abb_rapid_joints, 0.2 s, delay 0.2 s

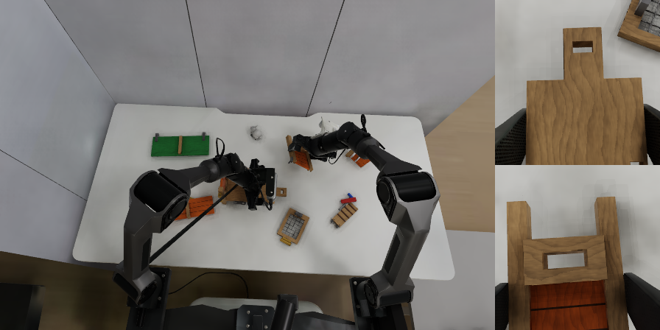R joints 9 120 -79 39 40 -9, 434 -137 76, 21 46 -86, -9 -87 -49, 80. L joints -34 119 -68 -48 33 96, 297 -16 50, -1 -52 -86, -100 3 0, 80. Camera -32 36 968, 42 1 -91, 4 -100 1
T_ROB_R: MoveAbsJ [9.2,119.9,-78.6,38.9,39.7,-9.3], vmax, fine, tool0;
T_ROB_R: g_MoveTo 79.8;
T_ROB_L: MoveAbsJ [-34.0,119.4,-68.3,-48.0,33.0,96.0], vmax, fine, tool0;
T_ROB_L: g_MoveTo 79.9;

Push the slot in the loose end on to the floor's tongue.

T_ROB_R: MoveAbsJ [9.3,115.4,-73.6,44.4,43.2,6.3], vmax, fine, tool0;
T_ROB_R: g_MoveTo 68.8;
T_ROB_L: MoveAbsJ [-34.0,119.3,-68.2,-48.0,32.9,96.0], vmax, fine, tool0;
T_ROB_L: g_MoveTo 69.4;
